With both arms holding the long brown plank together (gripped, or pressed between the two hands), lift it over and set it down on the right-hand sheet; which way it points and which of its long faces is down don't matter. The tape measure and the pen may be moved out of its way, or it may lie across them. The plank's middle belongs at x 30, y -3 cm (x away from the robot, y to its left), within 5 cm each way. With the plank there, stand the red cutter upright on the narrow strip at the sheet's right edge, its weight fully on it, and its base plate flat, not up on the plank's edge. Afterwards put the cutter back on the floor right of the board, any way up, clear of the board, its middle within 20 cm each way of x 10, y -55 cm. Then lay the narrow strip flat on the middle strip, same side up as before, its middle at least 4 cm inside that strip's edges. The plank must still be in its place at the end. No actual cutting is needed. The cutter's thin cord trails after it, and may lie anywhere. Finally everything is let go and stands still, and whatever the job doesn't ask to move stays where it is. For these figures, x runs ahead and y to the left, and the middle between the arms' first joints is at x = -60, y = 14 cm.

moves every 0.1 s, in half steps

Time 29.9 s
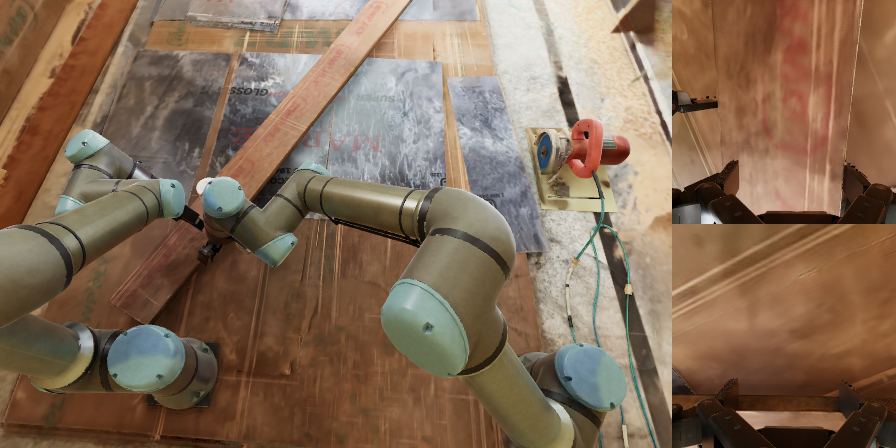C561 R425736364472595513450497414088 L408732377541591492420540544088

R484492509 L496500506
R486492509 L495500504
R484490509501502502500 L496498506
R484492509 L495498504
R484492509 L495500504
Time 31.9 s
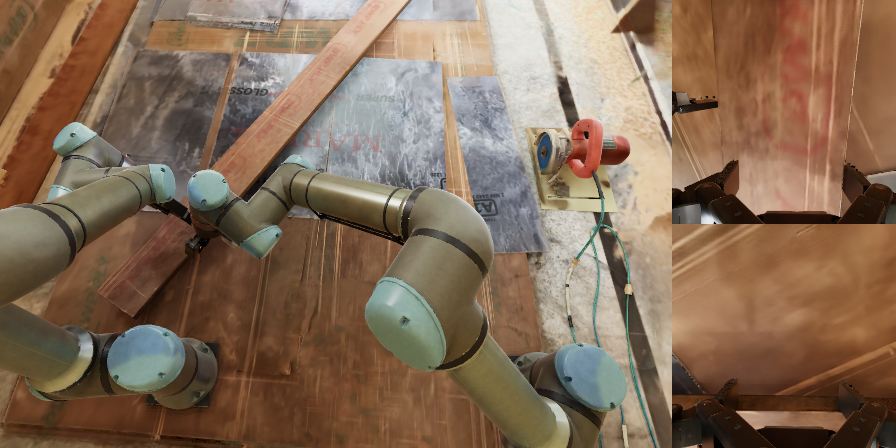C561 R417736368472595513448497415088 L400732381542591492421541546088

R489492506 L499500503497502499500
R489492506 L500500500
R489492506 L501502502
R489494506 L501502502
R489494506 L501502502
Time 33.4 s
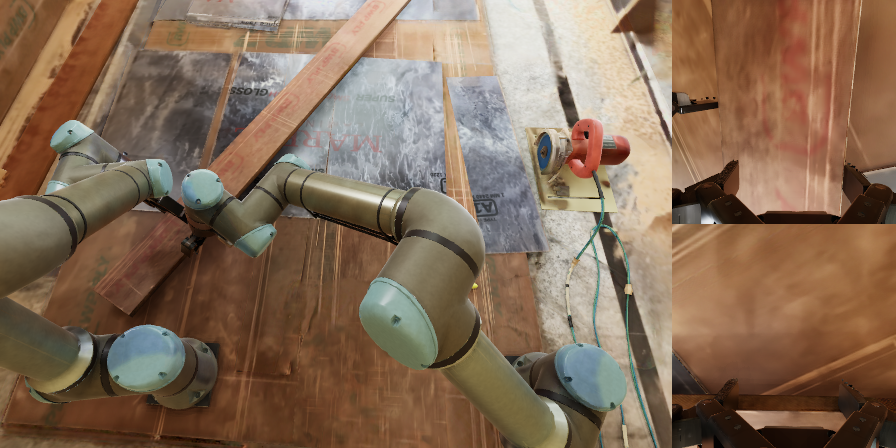C561 R415737369472595514447497415088 L398733383542590490422541547088

R495490504 L504500499
R495490504 L504500499
R495490504 L504498499
R493490504 L504498499
R493490504 L504500499
R495490504 L504500499
R495490504 L504500499
R495490504 L506500498
R495490504 L506500498
R495490504 L504500499
R495492504 L504502499
R495496504 L504504499
R495498504 L504504501
R494498502 L504504501502500499500
R496498501 L503502501
R498498501500502500500
R501500497 L499500503
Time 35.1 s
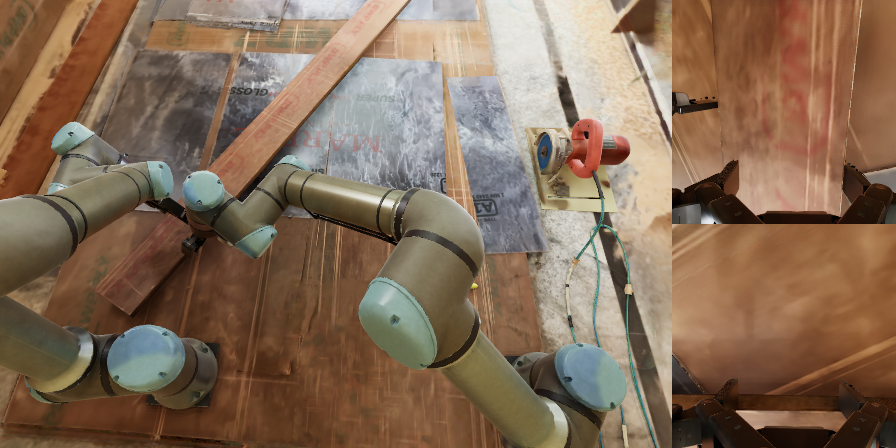C561 R415737369472595514447497415088 L398734383542590491422541548088

R507500496 L495500504
R512496492 L488494508
R513484489 L484486509
R510470492 L486476509
R507464496 L489470506
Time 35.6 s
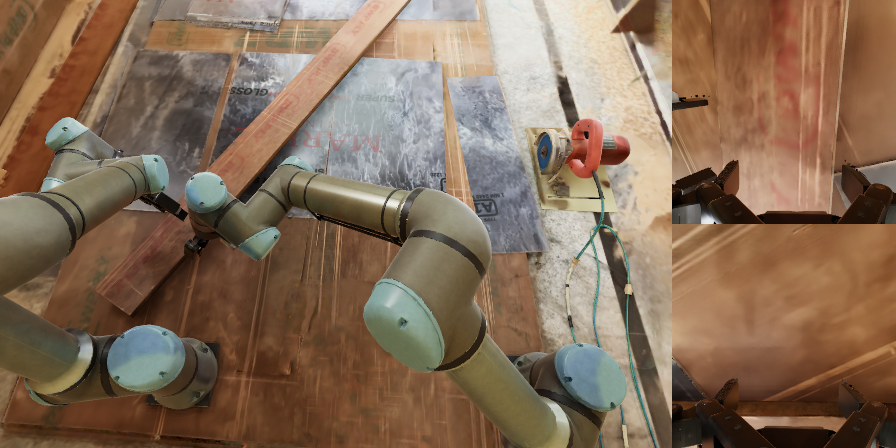C561 R417736367473595514446497416088 L396731384542590491422541548088

R507462496 L494466506
R507462496 L494468506
R505468496 L494474506
R502480499 L495486504
R500490500 L498494501
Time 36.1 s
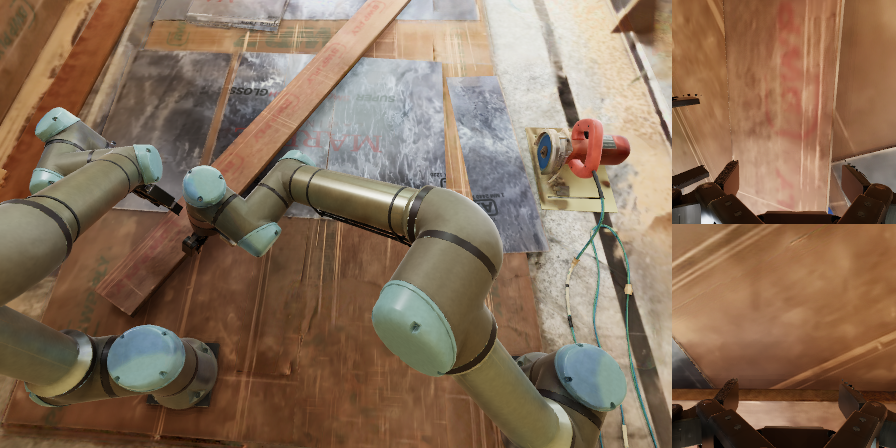C561 R418730367473595514446497416088 L395726385542590491422541548088

R500494500 L500498500
R500494500
R500496500
hold
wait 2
R511500528497508505500
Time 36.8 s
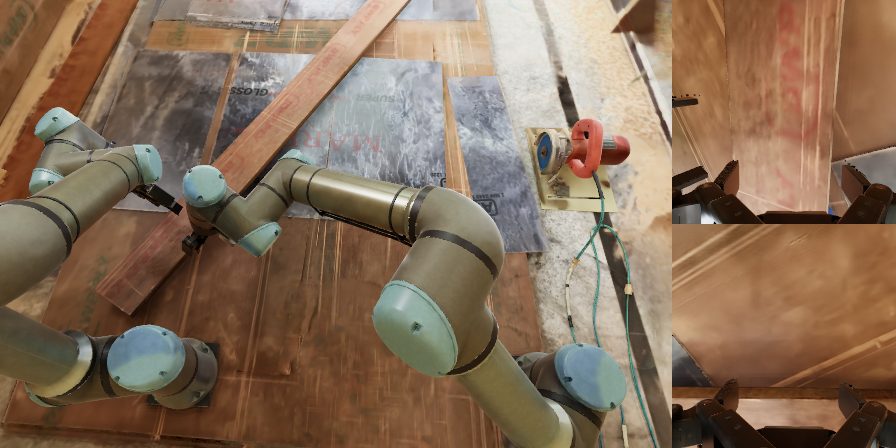C561 R418729367472595514446497416088 L395725385542590491422541548088

R538500597485530518500
R582498684471558535500
R626490741461576549500
R654482748461578555500
R653476713468568549500
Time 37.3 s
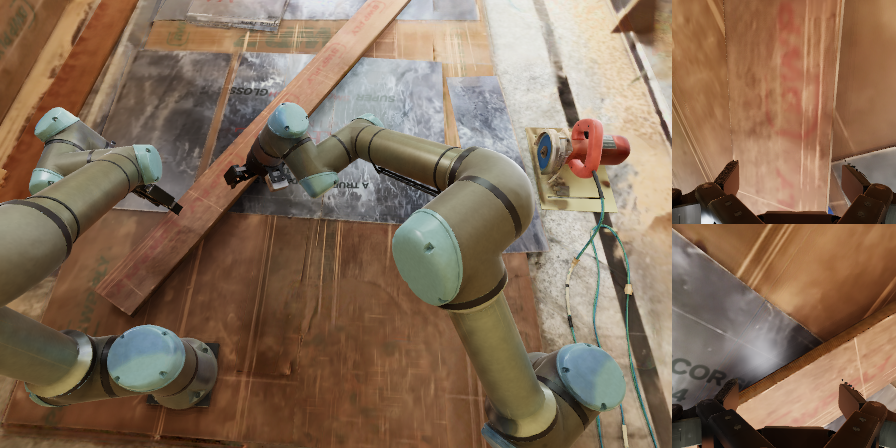C561 R442727410449585511421459454088 L395725385542590491422541548088

R612478640478546535500
R554488562490522516500
R515496514497506503500
hold
hold
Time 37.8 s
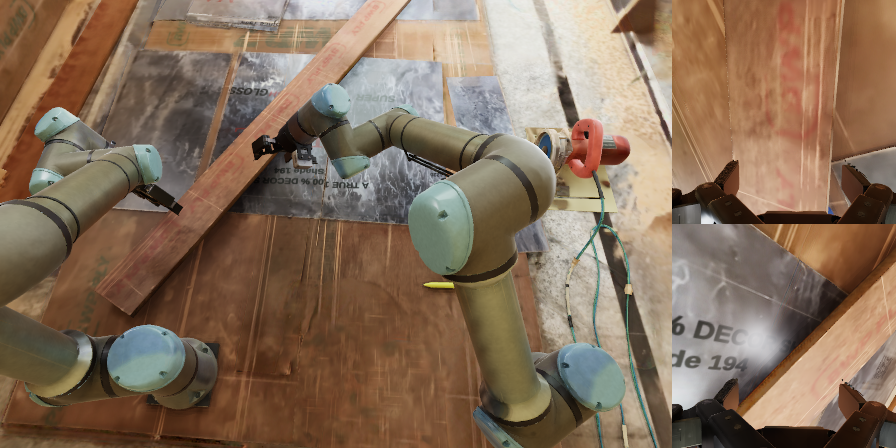C561 R452725423442581513420448469088 L395725385542590491422541548088

hold
R503500516499504503500
R516504554493516511500
R538510608485534520500
R565520651478548528500
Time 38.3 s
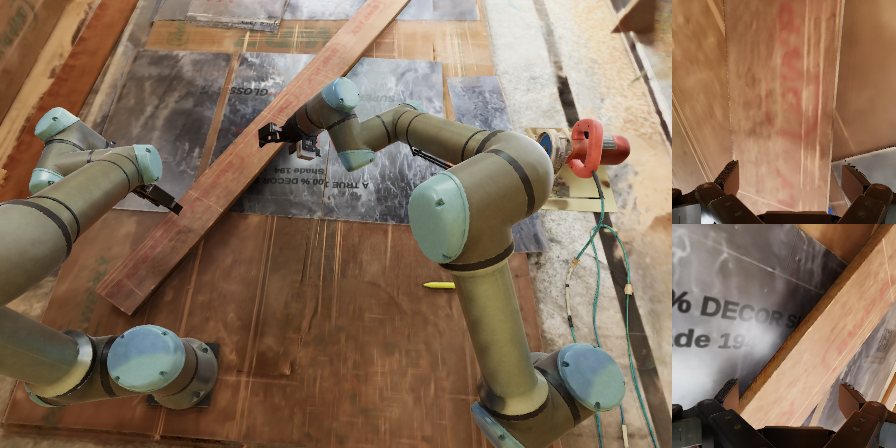C561 R456725435438576517422440482088 L395725385542590491422541548088

R588522675473556534500
R607526684471558539500
R617528674471554539500
R617528651474546536500
R602524616480536530500
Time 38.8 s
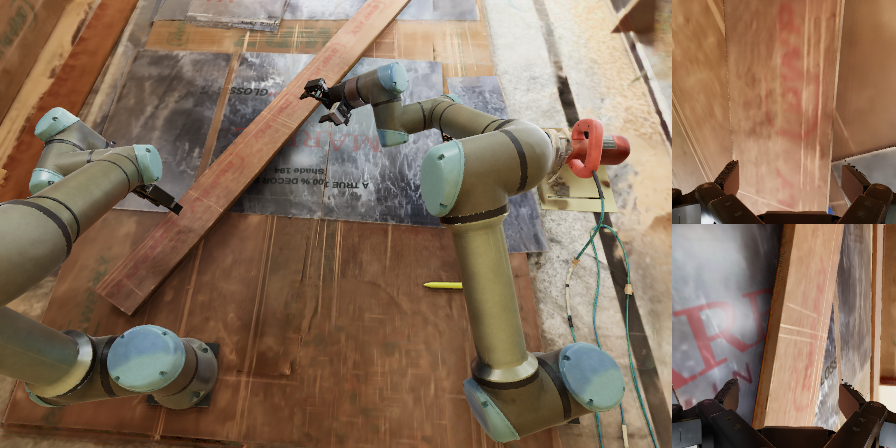C561 R480729473427561531444421526088 L395725385542590491422541548088

R570518572487524519500
R531512530492510509500
R509508508
R503508501
R503508501
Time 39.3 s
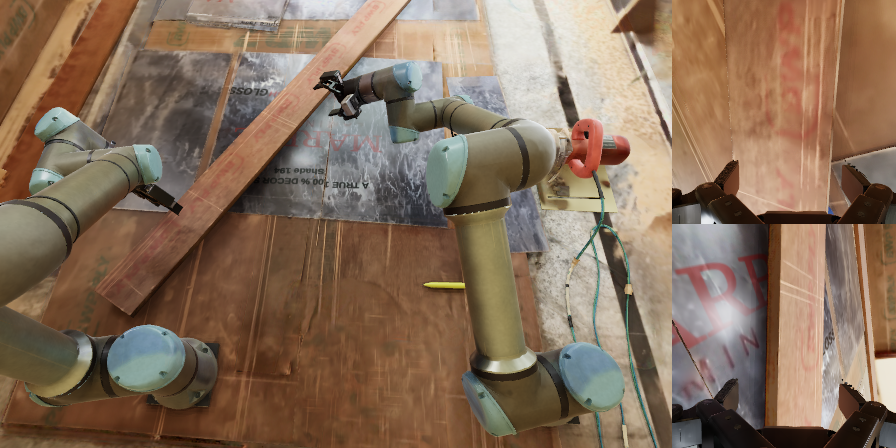C561 R487730480426558534451419533088 L395725385542590491422541548088

R502508499
R502508499
R502506499
R500506500
hold
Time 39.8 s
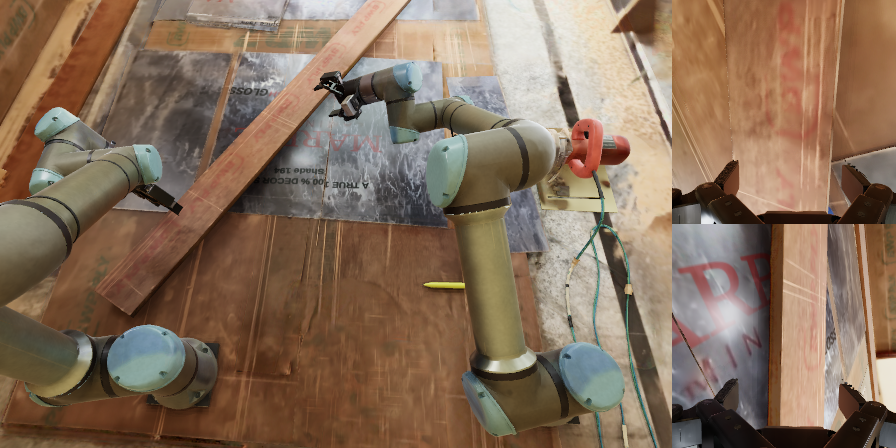C561 R487731480426558534451419533088 L395725385542590491422541548088

hold
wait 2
L499500504
L501498510502504499500
L504496520506508498500
L508494531509514495500
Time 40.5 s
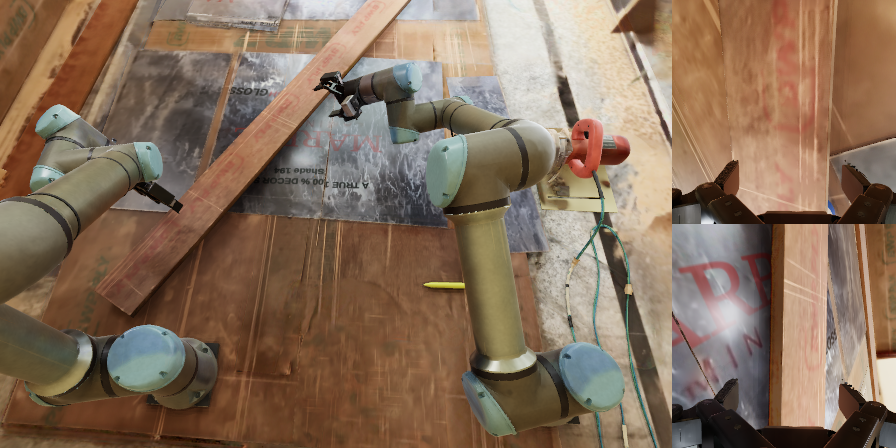C561 R487731480426558534451419533088 L395725387542590492424540551088

L510492543513518494500
L514490554515524493500
L516490562516528492500
L519488570520532489500
L521488577522536489500
